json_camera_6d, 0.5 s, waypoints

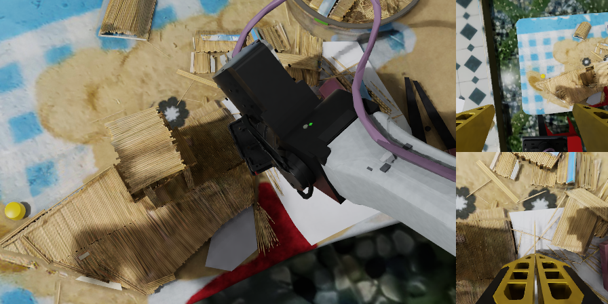R 46 -32 754, -14 -12 98, 90 -43 8, 0. L -290 69 447, -12 -23 96, 96 -28 6, 94. Camera 756, 0 -21 -98
{"right": {"position": [0.046, -0.032, 0.754], "rotation": [-0.412, -0.896, -0.168, 0.900, -0.428, 0.077], "gripper": 0.000}, "left": {"position": [-0.290, 0.069, 0.447], "rotation": [-0.254, -0.932, -0.257, 0.959, -0.277, 0.056], "gripper": 0.094}}

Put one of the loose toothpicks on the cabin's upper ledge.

{"right": {"position": [0.028, -0.042, 0.697], "rotation": [-0.859, -0.388, -0.334, 0.333, -0.919, 0.209], "gripper": 0.000}, "left": {"position": [-0.290, 0.069, 0.447], "rotation": [-0.254, -0.932, -0.257, 0.959, -0.277, 0.056], "gripper": 0.094}}
